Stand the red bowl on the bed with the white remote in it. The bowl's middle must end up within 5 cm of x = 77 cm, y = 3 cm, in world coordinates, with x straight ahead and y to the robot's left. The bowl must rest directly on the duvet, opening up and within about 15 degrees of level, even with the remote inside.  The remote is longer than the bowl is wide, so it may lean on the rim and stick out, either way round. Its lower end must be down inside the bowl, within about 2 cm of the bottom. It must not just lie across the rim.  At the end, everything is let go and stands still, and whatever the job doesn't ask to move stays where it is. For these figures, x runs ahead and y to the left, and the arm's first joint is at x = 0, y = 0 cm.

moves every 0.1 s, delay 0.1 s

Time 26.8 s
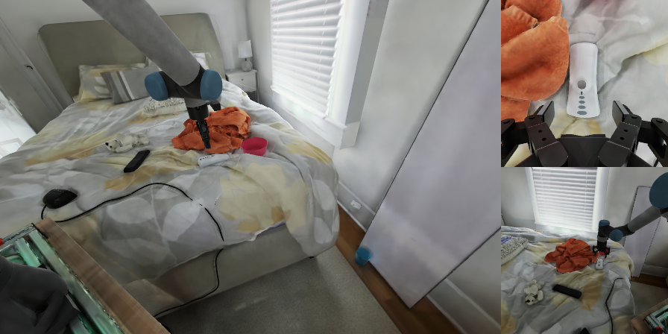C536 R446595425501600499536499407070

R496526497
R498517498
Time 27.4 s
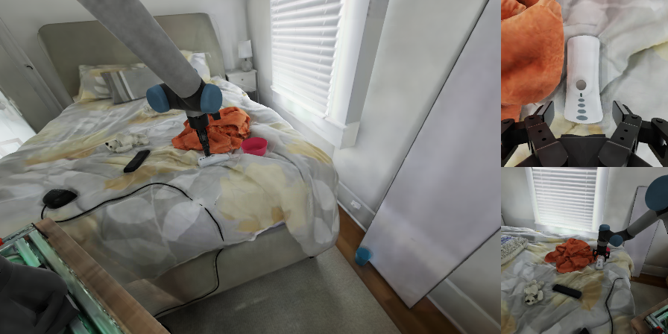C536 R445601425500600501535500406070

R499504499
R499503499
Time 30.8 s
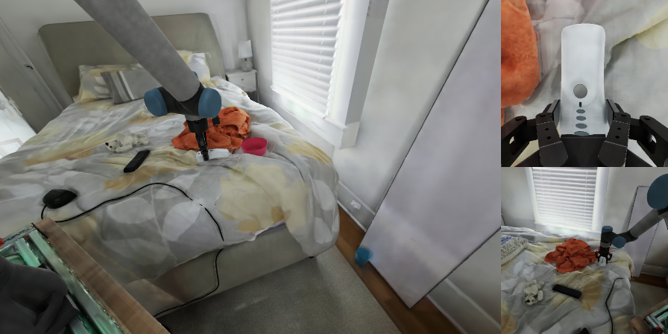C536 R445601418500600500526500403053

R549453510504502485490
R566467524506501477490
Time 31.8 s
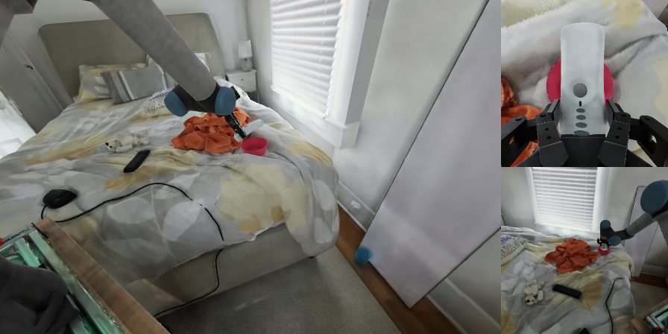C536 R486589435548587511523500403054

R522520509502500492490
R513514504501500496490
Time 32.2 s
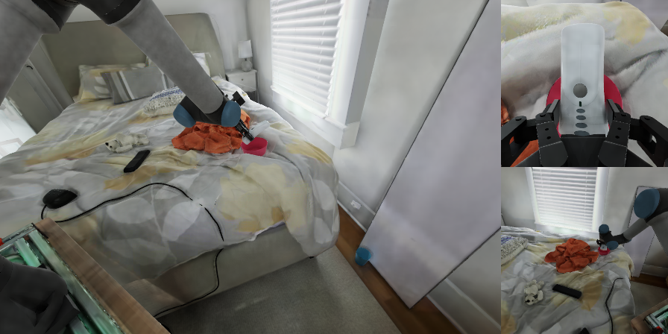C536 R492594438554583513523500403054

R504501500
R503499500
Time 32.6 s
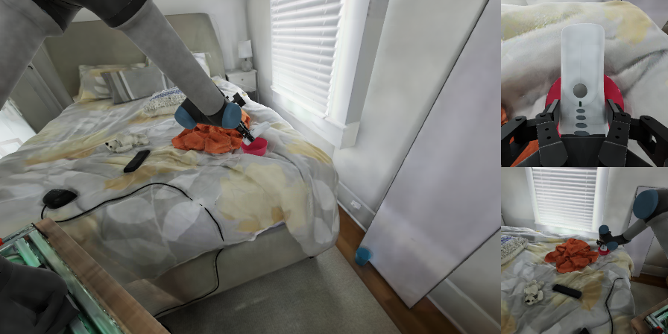C536 R492595438555583513523500403054

R502498500
hold
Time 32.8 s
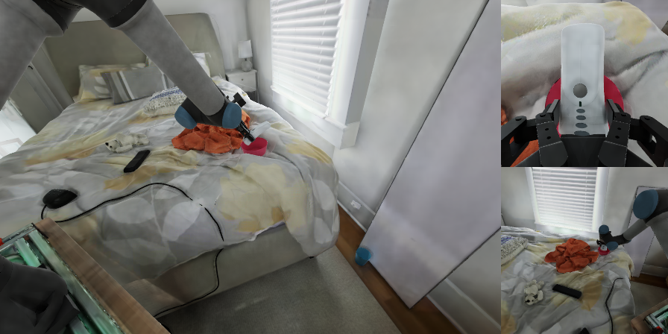C536 R492595438555583513523500403054

hold
hold
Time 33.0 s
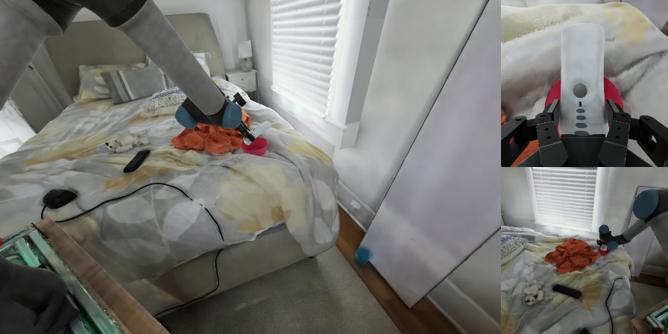C536 R493594438555583513523500403054

hold
R500504500
R500508500
R500512500
R500515500
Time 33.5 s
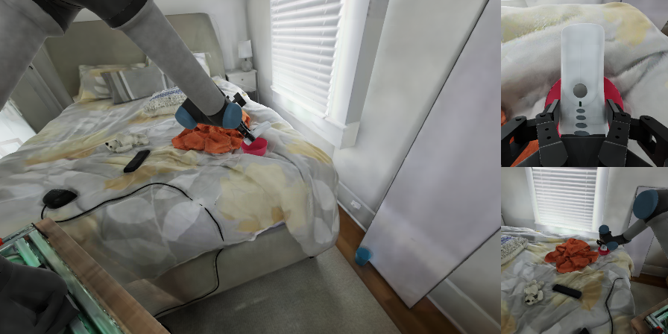C536 R493595438555582513523500403053

R500517500
R500518500
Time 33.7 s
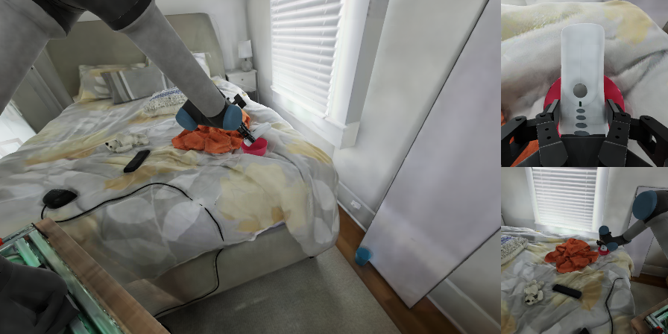C536 R493596438555582513523500403053

R500516500
R500516500
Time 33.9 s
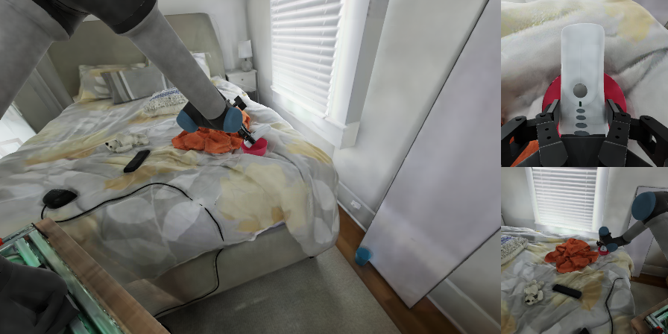C536 R493598438555582513523500403053

R499517499500501501490
R499517499
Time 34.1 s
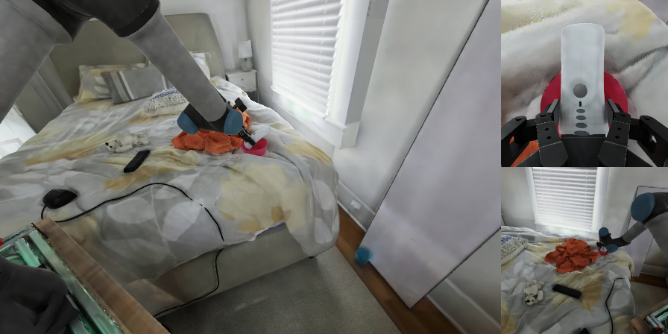C536 R493599438555582513523500403053

R499518499
R499518500
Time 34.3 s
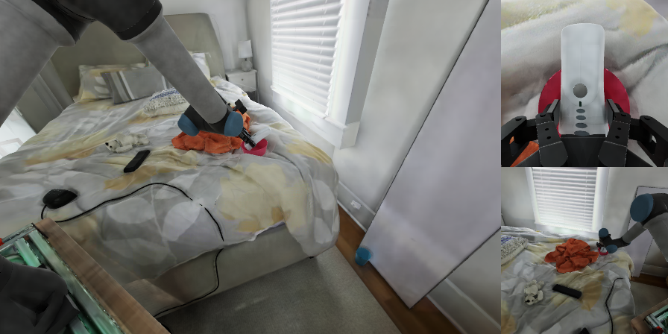C536 R493601438555583513523500403053

R500519500
R500517500
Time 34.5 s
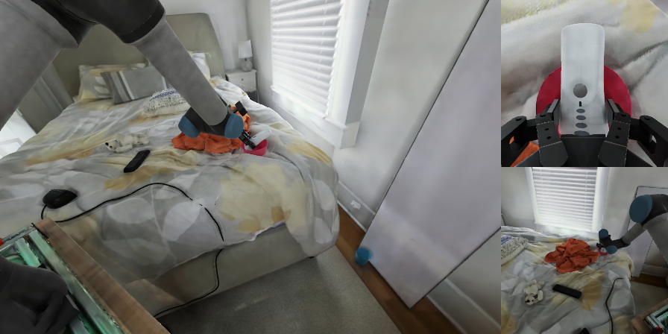C536 R493604438555583513522500403053

R500513500
R499509500
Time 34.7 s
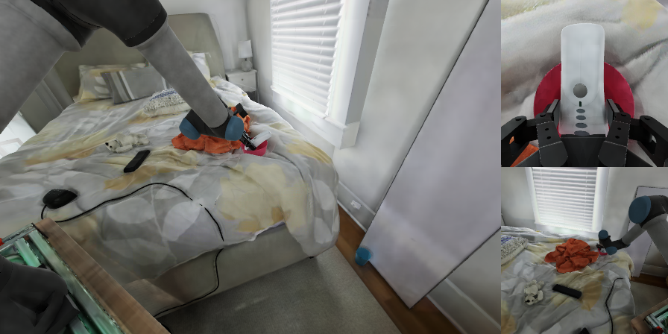C536 R493605438555583513522501403053

R499506500
R499504500
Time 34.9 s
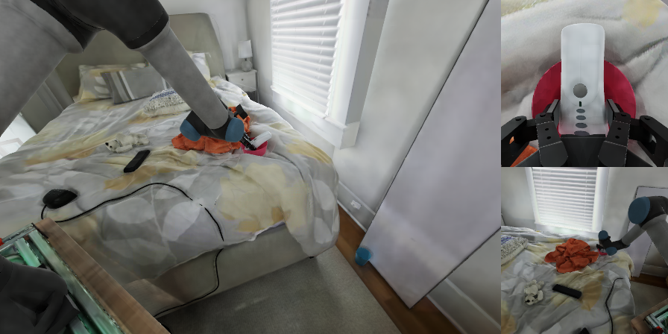C536 R493606438555583513522501403053

R499503500
hold
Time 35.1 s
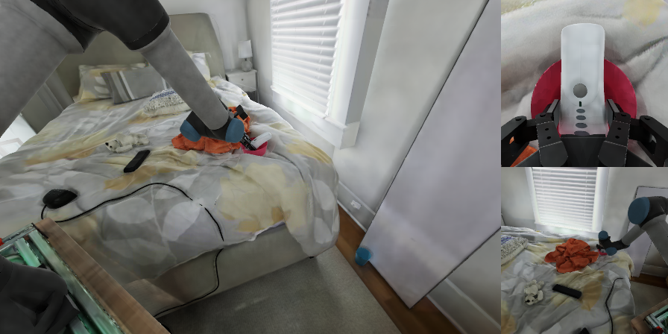C536 R493607438555583513522501403053

hold
hold
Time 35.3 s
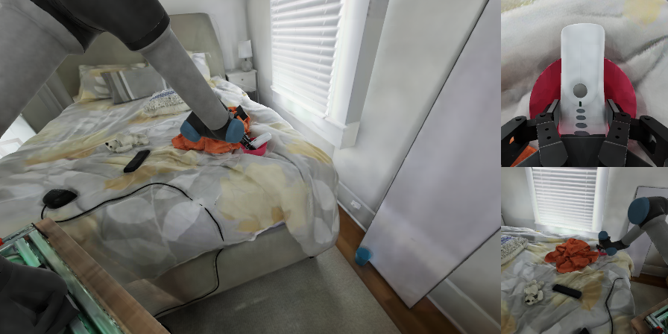C536 R493607438554583513522501403053

R500500500500500501514
R500499500500500501510
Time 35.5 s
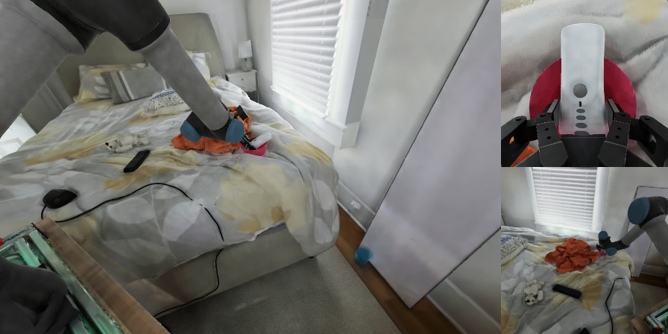C536 R493607438554583513522501403053

R500499500500500501510
R500499499500500500510
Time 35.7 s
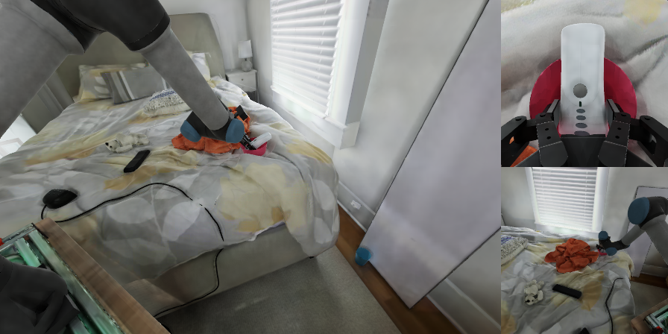C536 R493607438554583513522501403053

R500499499500500500510
hold
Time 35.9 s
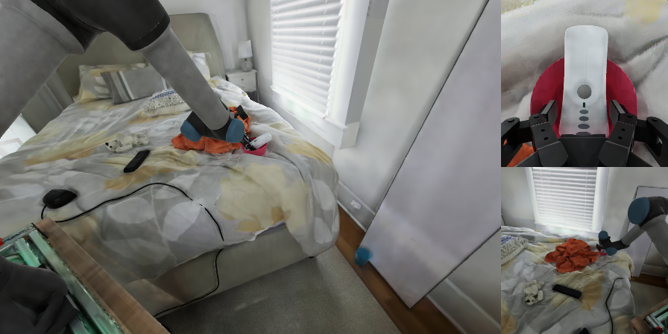C536 R493607438554583513522501403064

R498494498
R496489498
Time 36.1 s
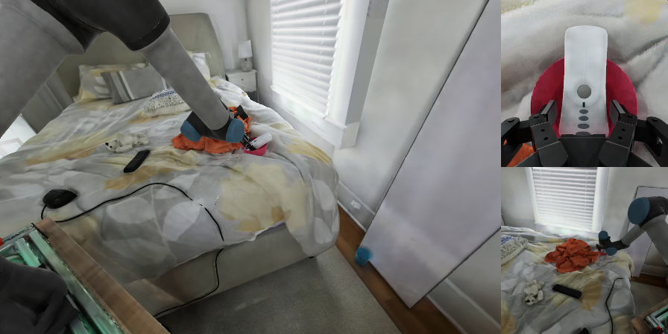C536 R493607438554583513522501403064

R491473497
R486459496
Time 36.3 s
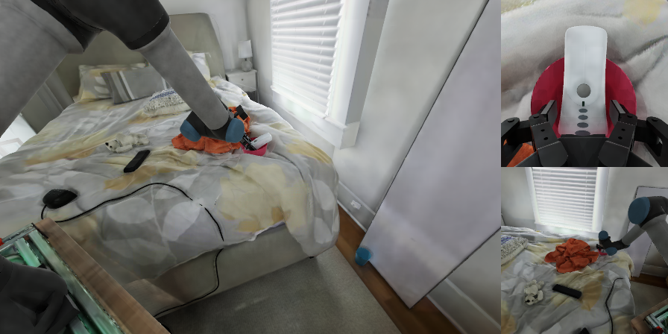C536 R493607438554583513522501403064

R477444495500500500511
R469434493500500500511
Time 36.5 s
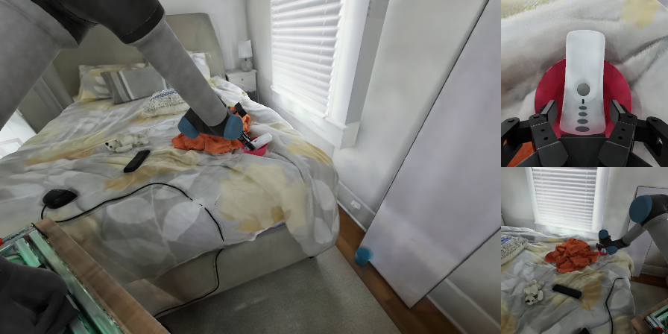C536 R491603437554583513522501403064

R467435493500500500519
R467440492500500500519
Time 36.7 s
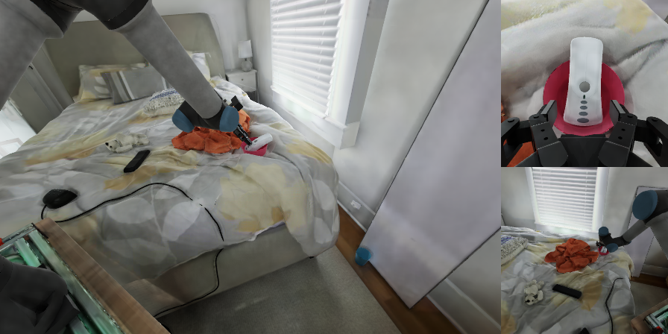C536 R488596437554583513522501402067

R473452494500500499516
R479463495500499499511
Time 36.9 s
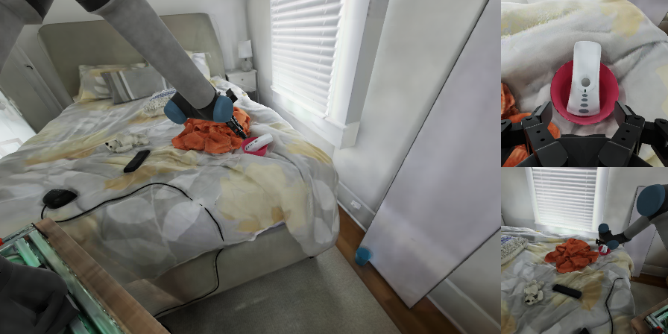C536 R484588436553584513522501402077

R486475497500499499506
R491484498
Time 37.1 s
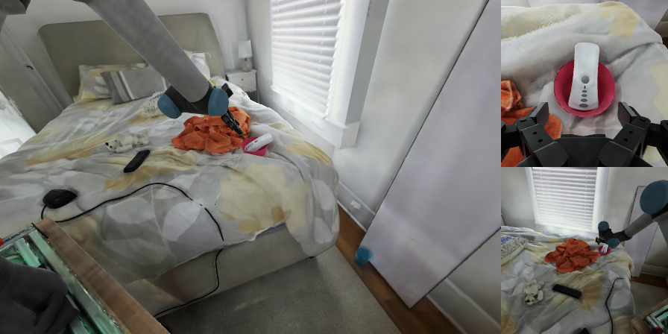C536 R481584435554583513522501403083

R495490499
R497493500
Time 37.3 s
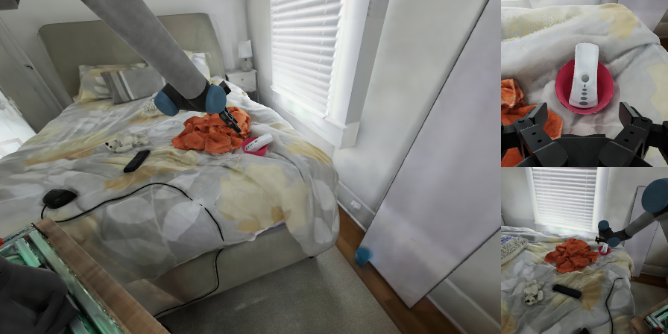C536 R480582435554583513523501403085

R498495500
R499496500
